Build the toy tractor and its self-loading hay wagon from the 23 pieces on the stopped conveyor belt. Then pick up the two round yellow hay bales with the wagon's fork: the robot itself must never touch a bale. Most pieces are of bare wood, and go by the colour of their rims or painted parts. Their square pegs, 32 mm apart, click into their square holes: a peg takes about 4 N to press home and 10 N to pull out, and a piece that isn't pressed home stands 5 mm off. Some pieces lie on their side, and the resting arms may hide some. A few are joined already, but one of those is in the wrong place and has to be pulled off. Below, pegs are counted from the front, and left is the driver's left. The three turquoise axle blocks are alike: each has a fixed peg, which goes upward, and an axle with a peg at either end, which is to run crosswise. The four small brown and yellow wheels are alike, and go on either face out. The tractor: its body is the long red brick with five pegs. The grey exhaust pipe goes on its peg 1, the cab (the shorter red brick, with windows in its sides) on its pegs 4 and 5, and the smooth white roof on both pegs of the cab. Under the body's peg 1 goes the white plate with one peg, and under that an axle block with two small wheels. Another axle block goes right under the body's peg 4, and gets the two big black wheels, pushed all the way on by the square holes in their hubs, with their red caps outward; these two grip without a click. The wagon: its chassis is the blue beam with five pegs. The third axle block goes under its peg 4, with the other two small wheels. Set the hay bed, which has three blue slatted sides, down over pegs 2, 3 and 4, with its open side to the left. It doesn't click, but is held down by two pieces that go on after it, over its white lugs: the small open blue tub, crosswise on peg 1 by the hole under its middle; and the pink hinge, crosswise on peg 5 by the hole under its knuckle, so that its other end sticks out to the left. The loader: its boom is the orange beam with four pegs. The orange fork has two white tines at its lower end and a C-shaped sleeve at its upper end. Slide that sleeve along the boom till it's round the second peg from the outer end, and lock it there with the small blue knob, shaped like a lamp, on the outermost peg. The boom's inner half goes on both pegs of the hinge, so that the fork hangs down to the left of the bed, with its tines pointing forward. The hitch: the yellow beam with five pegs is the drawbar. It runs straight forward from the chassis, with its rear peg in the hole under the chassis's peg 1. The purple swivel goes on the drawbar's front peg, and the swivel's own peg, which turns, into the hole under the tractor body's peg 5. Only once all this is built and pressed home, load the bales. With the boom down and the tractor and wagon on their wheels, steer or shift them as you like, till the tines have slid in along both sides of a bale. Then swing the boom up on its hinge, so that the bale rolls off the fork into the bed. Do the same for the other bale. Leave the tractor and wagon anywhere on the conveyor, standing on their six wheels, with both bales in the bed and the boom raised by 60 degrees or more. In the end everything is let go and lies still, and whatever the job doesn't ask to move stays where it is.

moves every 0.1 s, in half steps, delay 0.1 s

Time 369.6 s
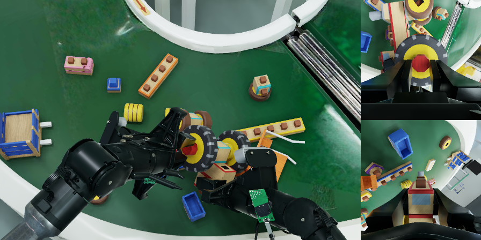C563 R515716326437562548423440476031 L507689331553573542459566437024

R507508505 L488498500498498509490
R505506503 L490500500499498506490
R502504502 L490500500
R502504502 L490500500
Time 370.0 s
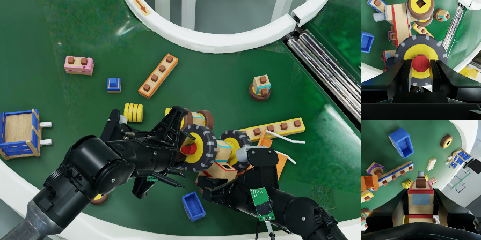C563 R516717326438562548423440478031 L507689331551575542458564436024

L490500502
L492500502
L494498501
L496500501
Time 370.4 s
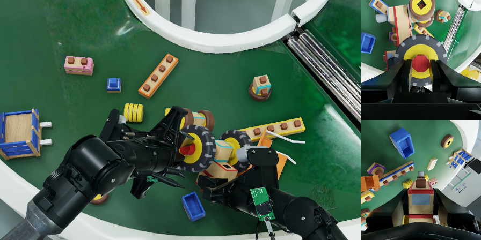C563 R516717326438562548423440478031 L506689331550576542457564436024

hold
hold
hold
L511506502496498499490
L525510501489494496490
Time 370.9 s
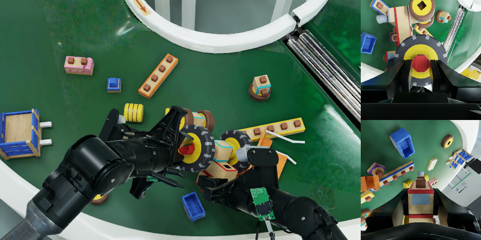C563 R516717326438562548423440478031 L506689331550576542457563435024

L521514504489492496490
L515518503489492498490
L508510500494496499490
L506502499
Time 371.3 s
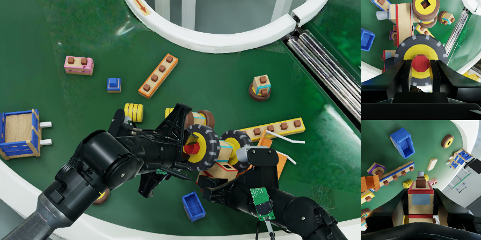C563 R516717326438562548423440478031 L508691332548578540461560430024

L503498495
L501498496
L501498496
L501498494
L501498494
L501498496
L501498496
hold
L502498500
R500498502 L502496502500502500490
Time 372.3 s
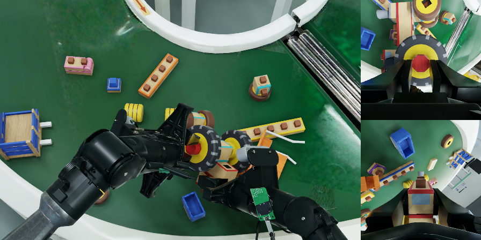C563 R516717326438562548423440478031 L509692332548578539461559430024

L505498503
L507502505
R498498500 L511508506
R496498499 L515512505
R496496499 L513514505
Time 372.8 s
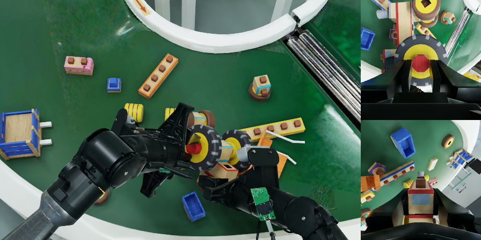C563 R517717326439562549423441478031 L509692332548578539461559430024

R496494499 L507512505
R496494499 L506510507
R496494501 L503510505
R496490501503500504490 L497514507500500500490
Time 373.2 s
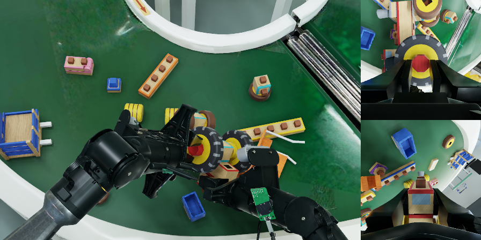C563 R517717326439563548422441478031 L510693332548579539460559430024

R496488503 L493522506498500502490
R496488503 L493518506
R498488502 L497514505
R496488499 L492514512500498502490
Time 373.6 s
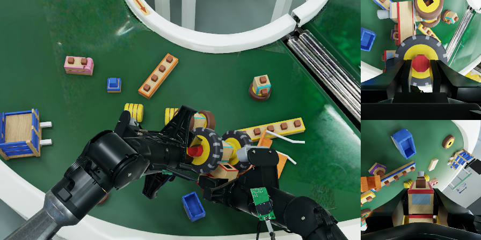C563 R517718326439563548422441478031 L510694332548579539460559430024

R493488495 L486514521
R493488495 L488514519
R493488497 L491512514
R496486499 L495516505
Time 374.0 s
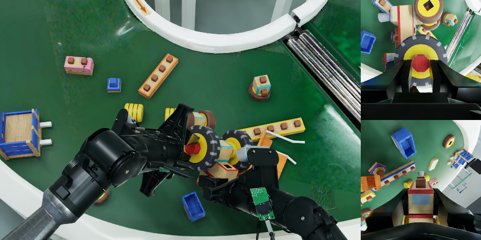C563 R517718327439563549422441478031 L509694334548579539460559430024

R498484500 L498520498498500502490
R498484500 L500518500
R496484501 L498516502
R499482504505502503490 L507516486496502501490
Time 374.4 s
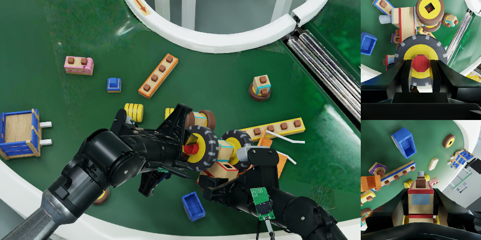C563 R517718327439563549422441479031 L508695334547579539460559430024

R500480508505502503490 L515516472494504501490
R500482508505502503490 L513516475494504501490
R499480506505502503490 L511516483494504501490
R494480501 L501518496
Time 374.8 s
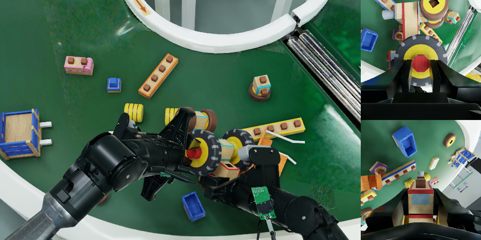C563 R517718327439562549422441479031 L509695331548579538459559430024

R492480500505498503490 L498518502498500500490
R492480500 L498518502
R492480500 L498518502
R484482493505496503490 L497518507500502492490
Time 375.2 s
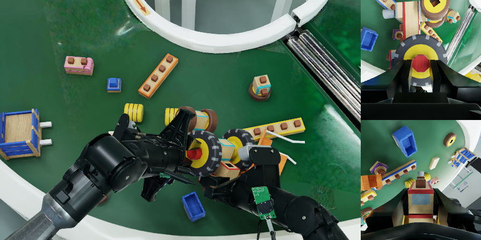C563 R517718327440562549422441479031 L509695331549579538460559430024

R479484486503492504490 L499518513503502483490
R481484488503492504490 L502516510501502485490
R483484489504494501490 L504514507500500492490
R461474471507484503490 L515520501499502494490
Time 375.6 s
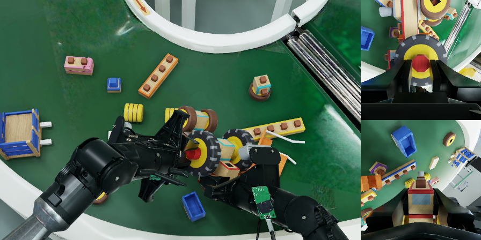C563 R517717327439562550422440480031 L509696332555574538463563431024

R439466453507474505490 L525528493496506493490
R425460442509468504490 L532532487496510491490
R417452435511466504490 L535538483494512491490
R410446429513462505490 L539544480494512493490
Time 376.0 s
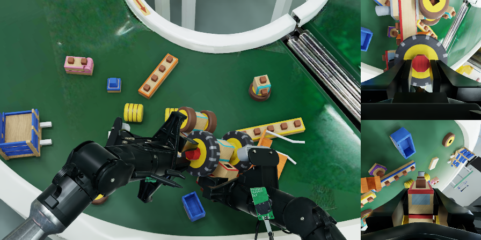C563 R516718327439562550423439481031 L509697332557572539464565433024

R414444432515460503490 L541540479487506495490
R419444435517458503490 L543536481477498499490
R419442433517458503490 L543532481479500498490
R419444433517458503490 L545530481484504501490
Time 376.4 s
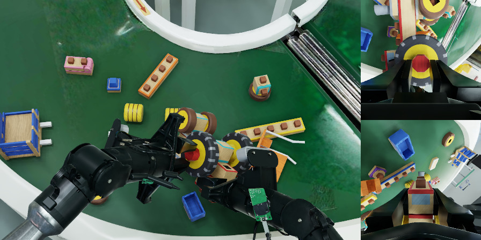C563 R516718327440562550423438483031 L509697332558571539466565432024

R438454449514466499490 L536522488492506500490
R455464462514472497490 L531516494495504497490
R465470470512476498490 L526512499497504496490
R473474479510480498490 L523510501499504494490
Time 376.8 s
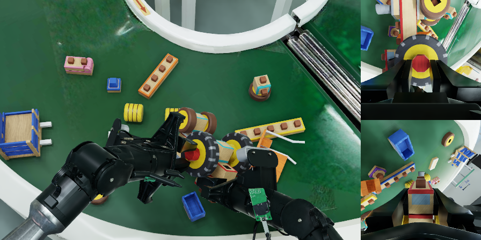C563 R516718327440562550423438483031 L509697332557572539465564431024

R473472477510480498490 L523510501499504494490
R478476482508482498490 L519506502499502494490
R483480485508486498490 L515502503
R487484486506486499490 L513502505499500496490
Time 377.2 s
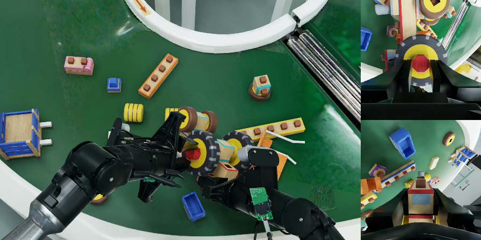C563 R517718327440562550423439482031 L509697332558572539465565432024

R489486488504488499490 L511500506
R490488490504490499490 L509498506499498496490
R492490491502492500490 L508496509
R494492493502494500490 L506494509501498496490
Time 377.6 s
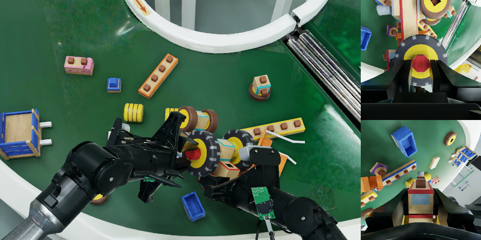C563 R517718327440562550422440481031 L509697332558571539465565432024

R497494495 L504492511501496496490
R494494493502494500490 L504494511
R494494493502494500490 L504494509
R492494491 L504494509
R492494491 L504494511
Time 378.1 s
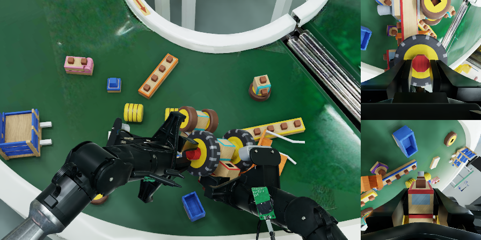C563 R518718328440562550422440480031 L509697332558571539466565432024

R492494491 L504494509
R492494491 L504494509
R493494493 L506494509
R493494493 L506496507
R494496493 L503498504
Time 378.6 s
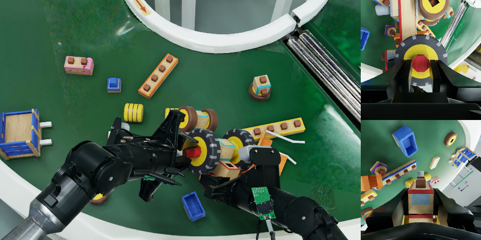C563 R518718328440562550422441480031 L509696333559571540467565432024

R495494495
R495496497
R495496497
R495496497
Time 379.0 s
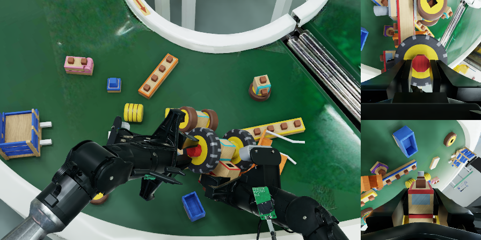C563 R518718327439562550422440480031 L509696333559570540467566432024

R495496497 L489492498
R498496498 L480484494
R498498498 L482484491
L478484494496508501490
R502504502 L477486499494512501490
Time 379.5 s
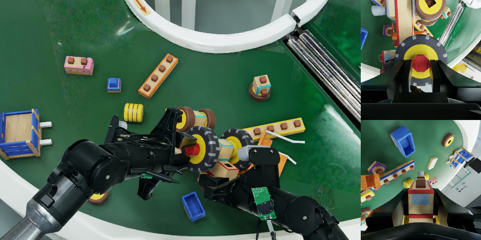C563 R517717327438561549423440478031 L508695333559570540468566432024

R505506503 L480488500492516502490
R510506508496506501490 L484494493488516502490
R513506512498508500490 L488496490486516503490
R512506510498508500490 L487496488486516503490
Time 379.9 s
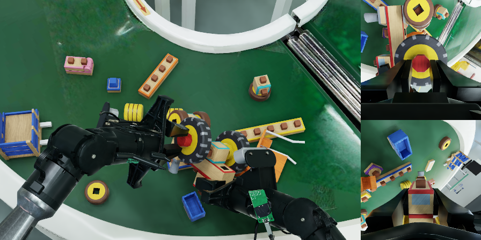C563 R515716325437561548424440476031 L505692336561570536466565432024

R510506508 L489496484488516502490
R507506507 L494498479490514502490
R505506505 L498500478490510502490
R505506503 L499502476492508500490
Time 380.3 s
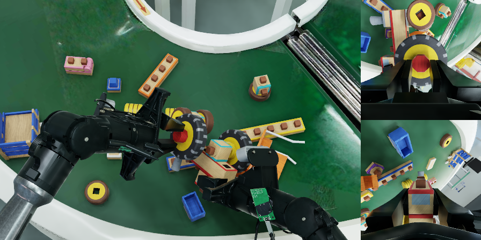C563 R516716326438561549423440478031 L503691338562572531462563432024

R502506500 L501502475492508500490
R502506500 L501502475492508500490
R500506500 L501504473492508502490
R500504498 L500502480494506501490
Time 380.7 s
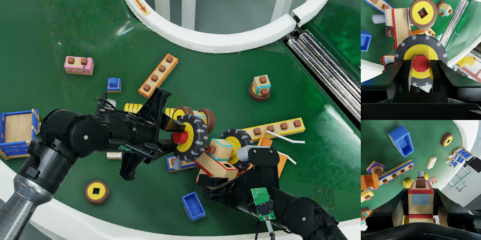C563 R516716327438561549423440478031 L503691337563572529461562432024

R500504498 L500500488
L500498492
L501496494
L499496496
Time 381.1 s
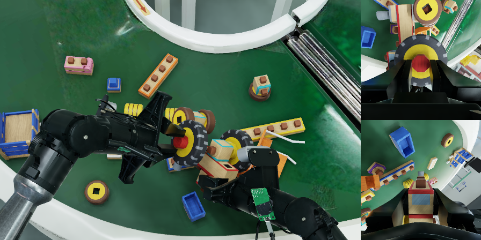C563 R517717327439562549423440479031 L503692335563573526459560431024

hold
hold
hold
hold
